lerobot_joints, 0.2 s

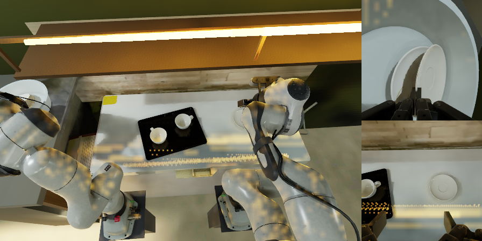R joints -6 -64 -7 -161 -1 125 -10, 350 -367 404, 48 1 -88, -1 -100 -2, 88. L joints 60 17 -15 -112 -19 165 -58, 513 858 290, 51 35 -79, 67 42 62, 4. Camera -172 -8 1152, 52 -3 -85, -6 -100 0
{"right_j1.pos": -5.8, "right_j2.pos": -63.7, "right_j3.pos": -7.4, "right_j4.pos": -161.1, "right_j5.pos": -0.7, "right_j6.pos": 124.9, "right_j7.pos": -9.7, "right_grip.pos": 100, "left_j1.pos": 60.5, "left_j2.pos": 16.9, "left_j3.pos": -14.6, "left_j4.pos": -112.5, "left_j5.pos": -18.5, "left_j6.pos": 164.9, "left_j7.pos": -58.0, "left_grip.pos": 4}

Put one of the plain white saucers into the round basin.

{"right_j1.pos": -5.8, "right_j2.pos": -63.7, "right_j3.pos": -7.4, "right_j4.pos": -161.1, "right_j5.pos": -0.7, "right_j6.pos": 124.9, "right_j7.pos": -9.7, "right_grip.pos": 100, "left_j1.pos": 61.8, "left_j2.pos": 19.9, "left_j3.pos": -16.3, "left_j4.pos": -112.0, "left_j5.pos": -20.6, "left_j6.pos": 166.0, "left_j7.pos": -55.4, "left_grip.pos": 2}
